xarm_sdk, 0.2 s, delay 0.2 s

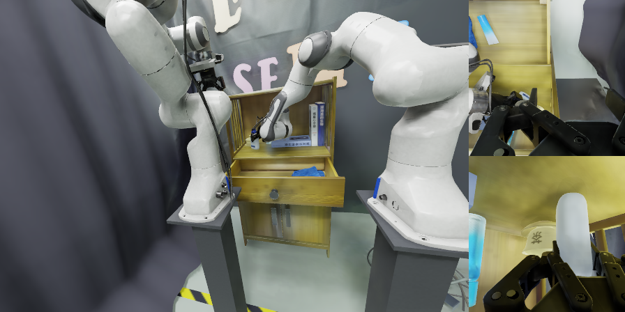R 607 241 77, 54 60 -59, -73 69 4, 39. L 342 381 371, 15 0 -99, 0 100 0, 88. Camera -524 -5 348, 89 33 -30, 30 -94 -14
right.set_servo_cartesian([607.1, 241.0, 77.5, 176.3, 53.7, -136.4])
right.set_gripper_position(374)
left.set_servo_cartesian([341.8, 381.2, 371.0, 179.9, 8.4, -179.9])
left.set_gripper_position(850)

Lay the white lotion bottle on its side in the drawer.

right.set_servo_cartesian([496.3, 263.4, 108.8, 161.1, 37.7, -159.0])
right.set_gripper_position(0)
left.set_servo_cartesian([341.8, 381.3, 371.0, 179.8, 8.3, -179.9])
